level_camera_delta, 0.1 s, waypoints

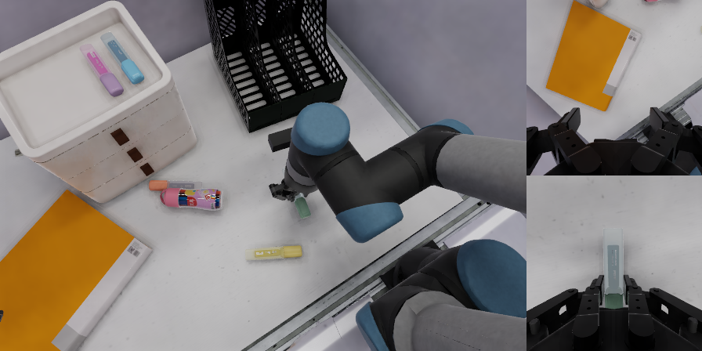R 80 690 225, -1 100 0, 94 0 33, 23. L -349 420 -9, 0 100 -2, 99 0 -14, 85. Camera 744, 1 93 36, 100 -1 0

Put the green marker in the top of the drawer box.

R445449529500500500477 L500500500
